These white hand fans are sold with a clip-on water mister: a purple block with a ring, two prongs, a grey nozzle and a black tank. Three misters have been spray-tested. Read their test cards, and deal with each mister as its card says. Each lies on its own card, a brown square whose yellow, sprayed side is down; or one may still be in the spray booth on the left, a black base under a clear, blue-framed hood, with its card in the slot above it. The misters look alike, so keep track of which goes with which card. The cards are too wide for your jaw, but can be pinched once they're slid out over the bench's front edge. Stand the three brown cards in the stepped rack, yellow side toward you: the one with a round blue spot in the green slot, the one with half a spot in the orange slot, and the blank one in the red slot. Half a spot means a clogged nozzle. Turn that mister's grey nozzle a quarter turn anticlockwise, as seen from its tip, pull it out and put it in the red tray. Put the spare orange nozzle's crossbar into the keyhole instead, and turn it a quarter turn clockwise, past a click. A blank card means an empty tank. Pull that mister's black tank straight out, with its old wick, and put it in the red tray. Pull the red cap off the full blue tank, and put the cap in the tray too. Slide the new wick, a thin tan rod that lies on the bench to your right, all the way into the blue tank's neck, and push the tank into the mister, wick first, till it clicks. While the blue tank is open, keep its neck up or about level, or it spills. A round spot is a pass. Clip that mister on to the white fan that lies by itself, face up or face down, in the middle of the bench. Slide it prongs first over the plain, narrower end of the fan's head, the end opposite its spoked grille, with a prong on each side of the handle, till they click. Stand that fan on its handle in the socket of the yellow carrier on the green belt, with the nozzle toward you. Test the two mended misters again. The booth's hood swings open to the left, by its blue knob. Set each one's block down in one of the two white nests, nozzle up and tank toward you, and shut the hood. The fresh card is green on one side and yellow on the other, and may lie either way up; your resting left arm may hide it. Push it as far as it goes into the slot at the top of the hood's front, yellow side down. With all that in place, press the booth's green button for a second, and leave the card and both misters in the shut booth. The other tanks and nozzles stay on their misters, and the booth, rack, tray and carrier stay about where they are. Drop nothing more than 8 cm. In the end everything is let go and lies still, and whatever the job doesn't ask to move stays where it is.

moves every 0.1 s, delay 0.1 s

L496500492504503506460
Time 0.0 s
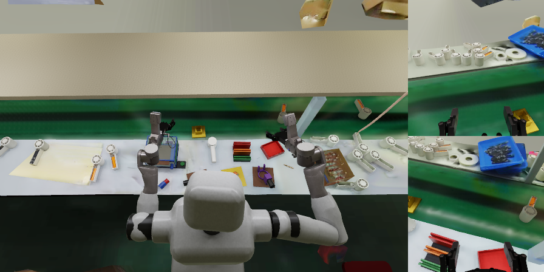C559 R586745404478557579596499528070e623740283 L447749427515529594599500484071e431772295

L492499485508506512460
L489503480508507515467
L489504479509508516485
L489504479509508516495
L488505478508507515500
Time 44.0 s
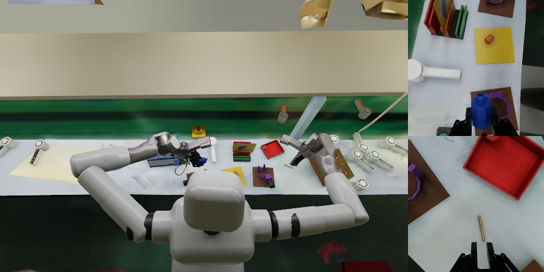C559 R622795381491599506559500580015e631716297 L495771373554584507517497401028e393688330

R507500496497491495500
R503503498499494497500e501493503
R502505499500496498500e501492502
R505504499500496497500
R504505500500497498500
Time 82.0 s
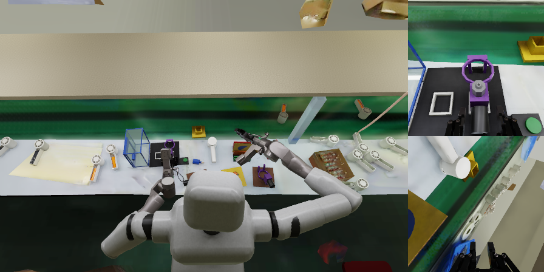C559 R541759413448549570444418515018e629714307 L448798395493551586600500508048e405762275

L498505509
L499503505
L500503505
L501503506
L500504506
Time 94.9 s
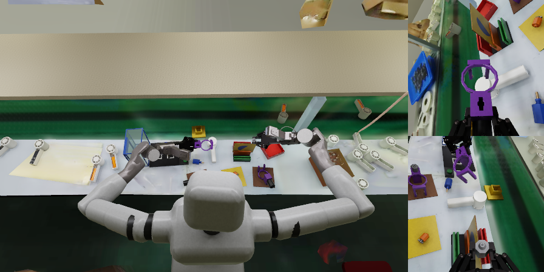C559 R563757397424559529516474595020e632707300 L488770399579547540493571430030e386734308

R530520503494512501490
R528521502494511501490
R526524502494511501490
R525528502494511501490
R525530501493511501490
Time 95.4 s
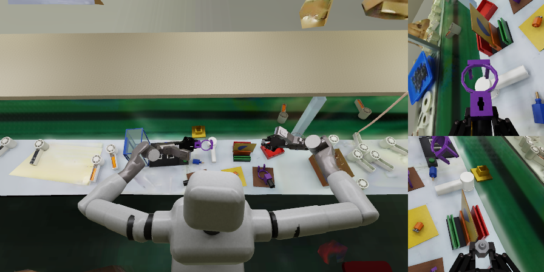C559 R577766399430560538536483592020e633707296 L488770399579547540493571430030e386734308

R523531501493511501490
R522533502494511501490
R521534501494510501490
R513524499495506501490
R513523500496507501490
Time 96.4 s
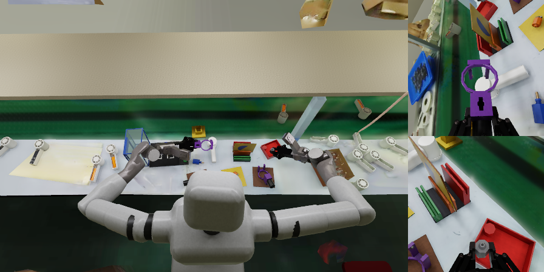C559 R595792400441564549563499578020e632710297 L488770399579547540493571430030e386734308

R499513499e498510502
R499515498e498510502
R499513498
R499511498
R499509499
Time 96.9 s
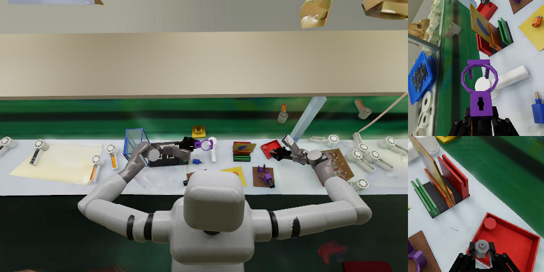C559 R595797400441564549563500578020e632713299 L488770399579547540493571430030e386734308

R500509499
R500509499
R500508499
R499505499499500500514
R499503499499500500513
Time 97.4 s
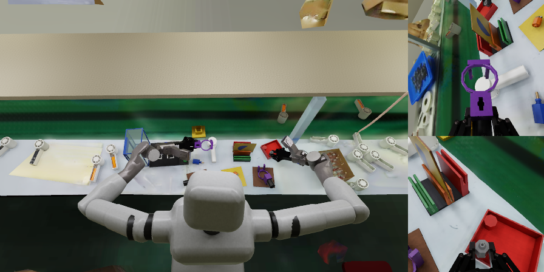C559 R596800401440564549563500578020e631714300 L488770399579547540493571430030e386734308

R499502499500500500510
R499502499
R499502499
R499502499
R499501499
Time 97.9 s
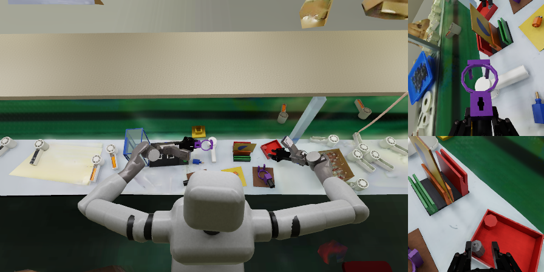C559 R595800400440564549563499578031e631714300 L488770399579547540493571430030e385734307

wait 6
R502486498 L492500498495496498490
R504471496 L485500497490492496490
R504469499 L486500496492494497490
R493478496497500495500 L486500495491493496490
R482485490493500491500 L482500495487491494490
R470486490493500489500 L479499495486490495490
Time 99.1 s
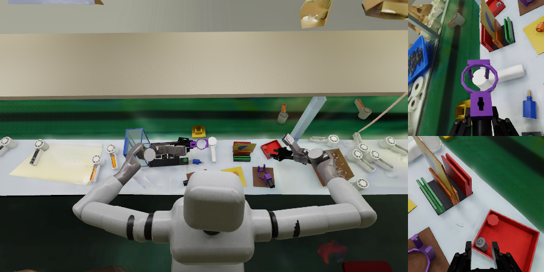C559 R595792397445570545564501577031e633710295 L481769398577549542508558419030e383731303

R467493488491500488500 L479499495486490495490
R475494493495499493500 L488499496492495497490
R475495494495499493500 L487500497492495497490
R473499489491500488500 L483499496488491495490
R473495493495498493500 L487500497493494498490
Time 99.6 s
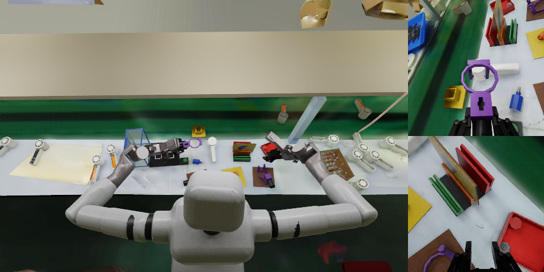C559 R581792390463588531565501576031e632709297 L470769397574552543527535410030e379727299

R474494494496498493500 L488500496493495497490
R474499489492500488500 L484499495488492495490
R473496494495498493500 L487500497492494497490
R473496494495499493500 L488499497492494497490
R473499489491501488500 L484500495488492495490
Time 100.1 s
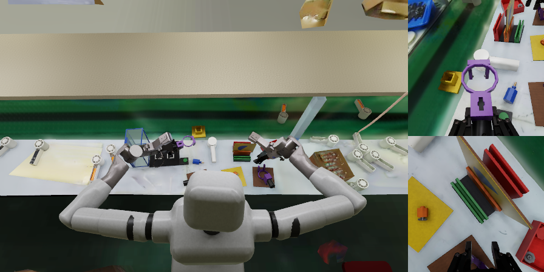C559 R571792386475595521565500576031e629712306 L464769396572554543538521410030e377723295

R472496492494498494500 L487499497492494497490
R473496494495498494500 L486500497492494497490
R473499489491501488500 L483500496488492495490
R482496494494499488500e474451545 L486500498492494497490
R484493496494499485500e462448547 L494500499
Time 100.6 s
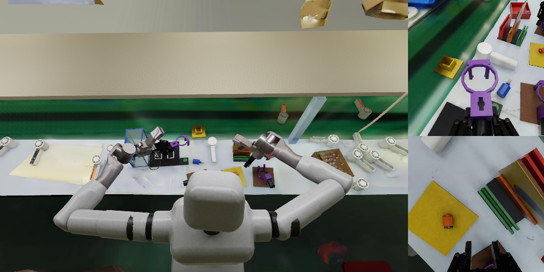C559 R557793379488599505565504576031e621707323 L457768395571557542550501413030e376719293

R477494494493500485500 L500501499
R482496498496499490500
R485498497496498492500e464476524
R484500493494500491500e458474524
R482498496496499491500
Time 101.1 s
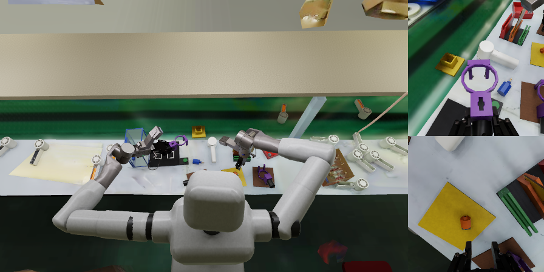C559 R547792374508599491566502575031e602690342 L455768395570558542551500414030e376719292

R487498499497499494500
R491502499498500496500
R493505499498500496500e473485507
R494505499498500497500e473485506
R496502501499500497500
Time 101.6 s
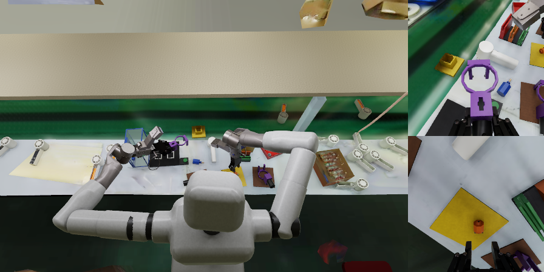C559 R542794372516598485566501575031e588684349 L456768395570557542551500414030e376719292

R496503500
R495504499499500498500
R495505498498500497500e481496504
R496503499e484495503
R498500501
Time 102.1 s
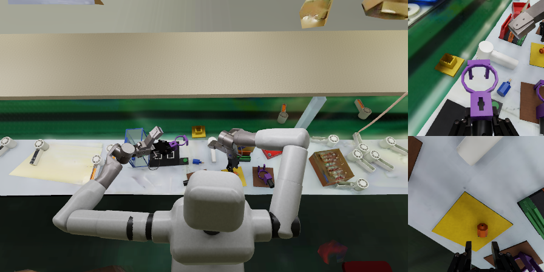C559 R540796372520596483566500575031e580683351 L456768394570557542551500414030e376719292

R499499501
hold
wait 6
R502509500500499500500
R504517500500497500500
R504519498
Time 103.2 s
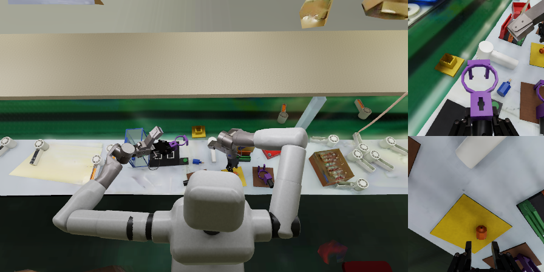C559 R541799372521596484564499577031e579683352 L456768394570557542551500414030e376719292

R502514498
R502511499
R502510499
R502509499
R502506499
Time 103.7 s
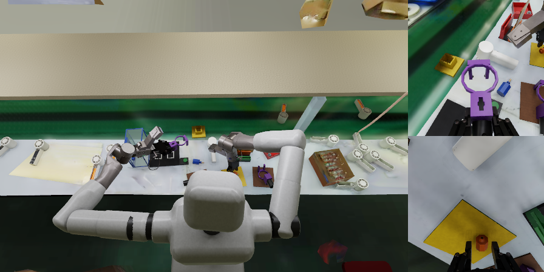C559 R541804372520597484563500577031e580688353 L456768394570557542551500414030e376719292

R502506499
R503507499
R503508499
R503507500
R502504500500499500469
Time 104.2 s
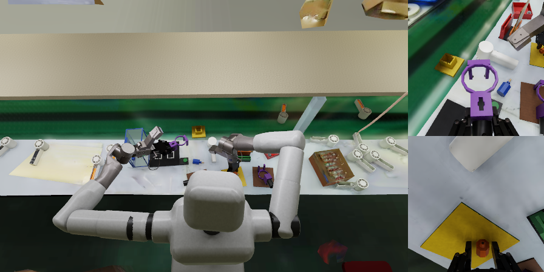C559 R542807371520597483563500577031e580689353 L456768394570557542551500414030e376719292

R501502500500499500469
R500501499500500500482
R500501499500500500482
R500501499500500500482
hold
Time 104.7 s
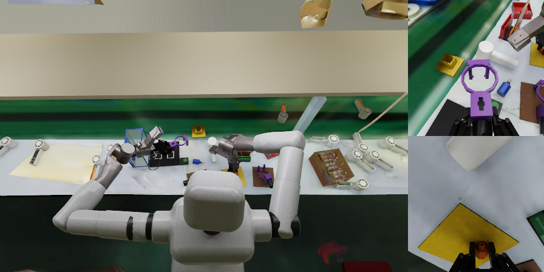C559 R542807371521597484563499578020e581689352 L456768394570557542551500414030e376720293

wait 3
R500486499 L511500499504507501490
R499471499 L522501497507514503490
R496466505502493505490 L526501498507516502490
R492470506503487510490 L525500499508515502490
R490472501501486512490 L525500499508515502490
R490473500502485512490e521480486 L526500498507516502490
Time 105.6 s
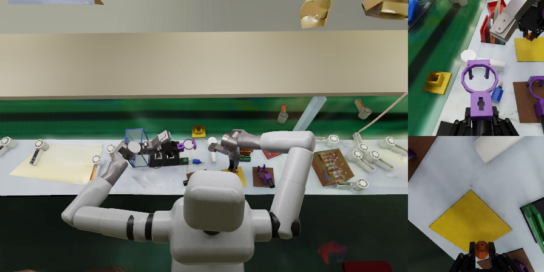C559 R540794371512599488550504587020e589683348 L468769392578556528524515404030e380726299

R490473501502485512490e514473485 L526500500508516502490
R494472503503485510490 L526500500508516502490
R493474504503486510490 L526501499507515502490
R492476503503486511490 L525500499508515502490
R492477503503486511490 L525500499508516502490
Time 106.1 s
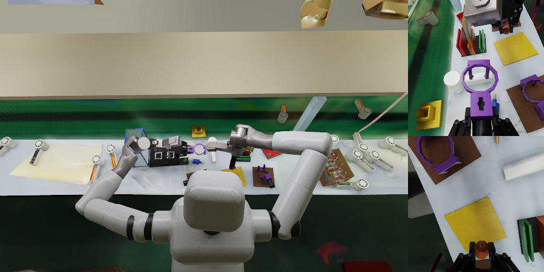C559 R534782371495600493525508597020e596675342 L481770390582556514497528404030e386733309

R493477502503486511490 L526501499508516502490
R492478503503485511490e521504488 L526500500508516502490
R492480503502485510490e522510489 L526500499507516502490
R489481501502486512490 L526500500507515502490
R490481502502486512490 L526501499508515502490e516494527
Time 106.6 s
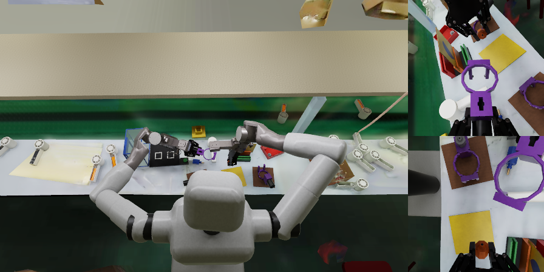C559 R529772372477597493494506600020e605674335 L494771387581558497468541414030e395736321

R492481503502486511490 L526501499508516502490e516490528
R492481505503486511490 L525501499508516503490
R491482504503486511490e512513495 L526501499508516503490
R491482504503486511490e511514497 L526501499508516502490
R490484502502486512490 L526501499508516502490e522483527
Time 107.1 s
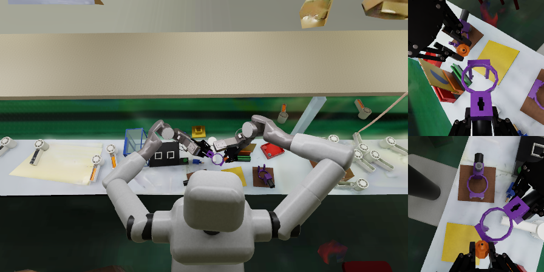C559 R523762372459590488464496593020e610677332 L508772385575563481441551438030e406733334

R491486503502486511490 L526501499508516503490e522478527
R492487503502486511490 L513500501505509503490
R492488503502486511490 L504500502
R492489503502486511490 L498501503
R491490503502486510490 L498501502e496485504
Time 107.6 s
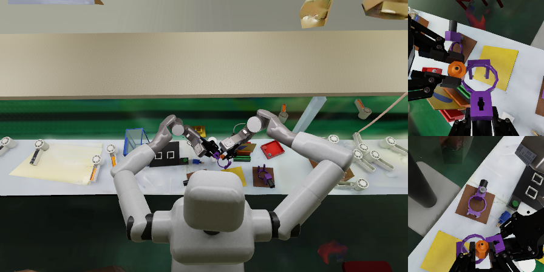C559 R519755372446582479443484581020e611681333 L515772384571566475432554451030e412729341

R491490503502486510490 Le495482505
R490490503502486511490 L496501503
R491501504502489509490 L498500502
R491511504501493506490 L499500502
R493515504500497502490e489502509 Le497489502
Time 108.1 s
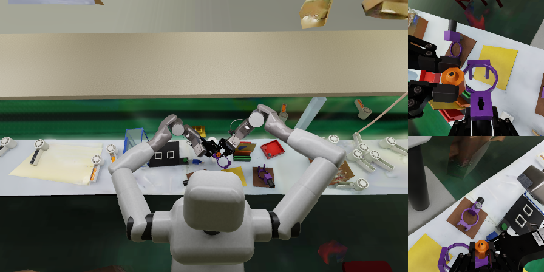C559 R514752373439573468430469564020e608685337 L515772384570567475432554451030e411724342

R494513504e491498507 Le497486503
R497511503 L497500502
R498508503 L498500502
R499508502 L499499502
R498508503
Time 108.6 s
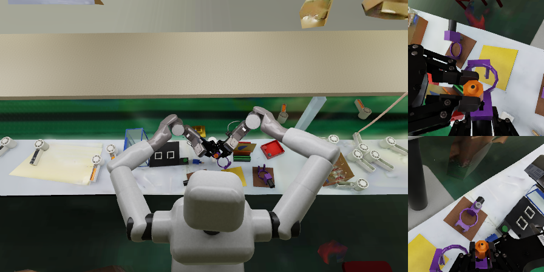C559 R512758374439572467429468563020e604686340 L515772384570567475432554451030e411721343

R498508503 Le498491502
R498508502 Le498490502
R499506502e496495502 L497501502
R500503501e497494501 L498500502
R501500502 L498500502
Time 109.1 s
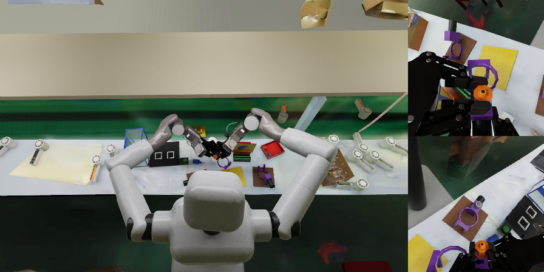C559 R511761375439572467429469563020e603687341 L515772384570567475432554451030e411719344

R500499502 L499499502
L499499502
L499500502
L499500502
L499500502
L499500502
L499500502
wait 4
R501502501499500502490
R502505502499501504490
R503507502499501504490
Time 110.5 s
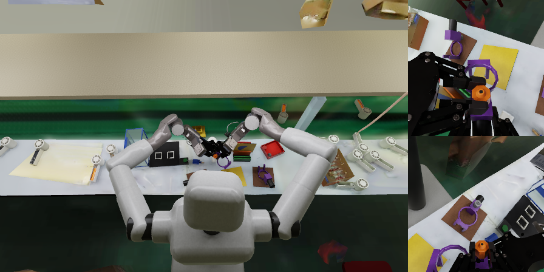C559 R511761375438571467430467563020e603686341 L515772385571566475432554450030e411719344

R504508501498501504490
R503505501
R502503500
hold
hold
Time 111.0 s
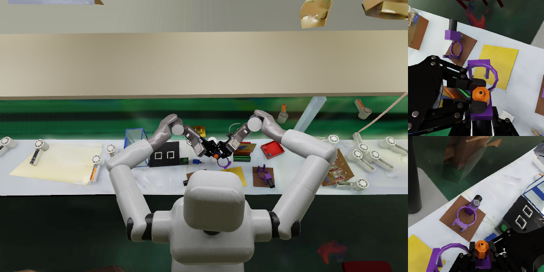C559 R512763376434568467432465565020e604689342 L515772385571566475432554450030e411719344

R501501500500499498490
R500502501500498497490
R500502502
R500503503
R501504502
R501504501
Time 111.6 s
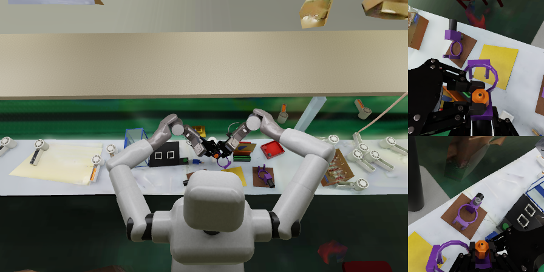C559 R513764377436569466430467564020e602689343 L515772385571567476432554450030e411719344

R501505502
R501505502
R501503501
R501502500
hold
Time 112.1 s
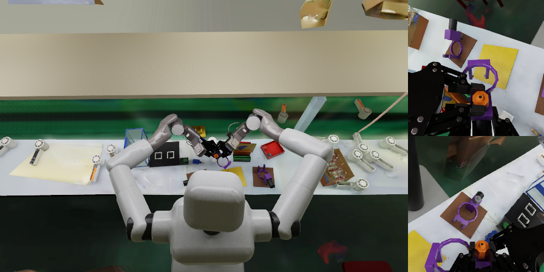C559 R513765378436569466430467563020e602690343 L515772385571567476432554450030e411719344

Re498496500
Re498496500
hold
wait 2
R501501500501503501490 L500499499499498498490
R501501500501505502490 L500499499499496497490
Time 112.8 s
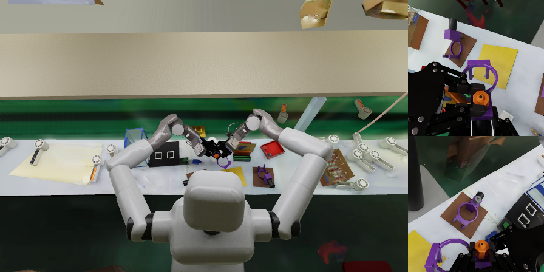C559 R512765378435569467431466564020e603689342 L514772385571566476433554449030e409719342

R501501499501507505490 L501499499498493494490
R501501500502510507490 L501499499498490492490
R501501499502512508490 L501499498498489491490
R501500497502512509490 L501499497498489491490
R501501497501512509490 L501500496497489490490
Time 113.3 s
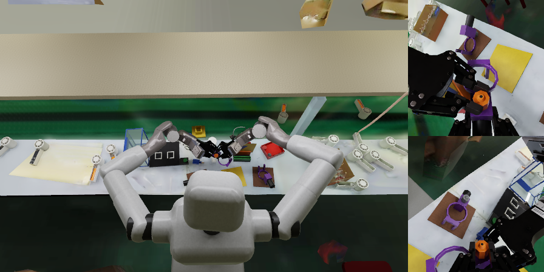C559 R512765379424562481446456572020e610691336 L515772386581557487449559438030e403723337

R500501497501511509490 L500500496497489490490
R500502497502511509490e520517480 L500500497497489491490
R500501498502512509490e520517479 L500500497497489491490
R501501498501512509490 L501500497498488491490
R501501497501512509490 L501500497498488491490
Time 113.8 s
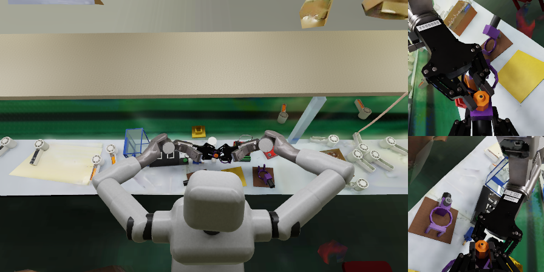C559 R512765379413549502471445578020e620697326 L515772385591542503474562426030e396728329

R500502497501512509490 L501500496497489490490
R500502496501512509490 L500501496497489490490
R500503496501510508490 L500501496497490492490
R500503496501509507490 L501501496498492494490
R500502498500505503490 L501500497499496497490
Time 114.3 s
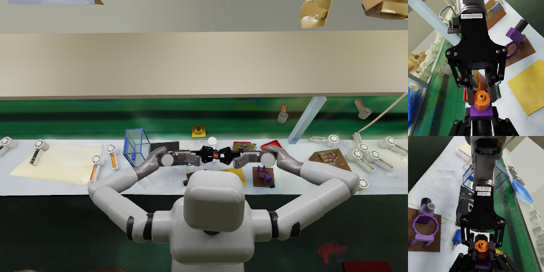C559 R512764379409534523497438579020e625702319 L514772385594528521500561420030e392732321

R501502497 L501500497
hold
hold
R500501500500500500514
R500501500500500500513
R500501500500500500511
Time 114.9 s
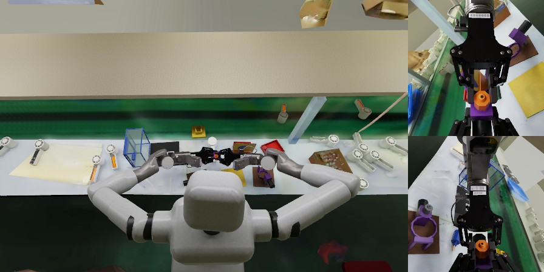C559 R513765379409532525500439579025e626703318 L515772385594526523502560420030e391732320

hold
hold
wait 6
R507495497 L485503500498495498490
R514492495 L470505499496490497490
R518491495 L463507498495488497490
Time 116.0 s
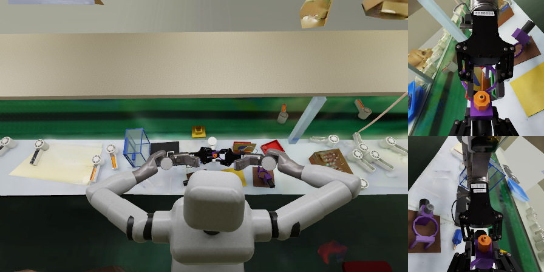C559 R514764378409532525500439579032e627703316 L511772385593525527508559419030e390732317

R519491494 L464504498495488497490
R520490493 L464504497495489497490
R520490494 L464505498496489497490
R512494497 L464505498496488497490
R504498499 L464505497495487497490
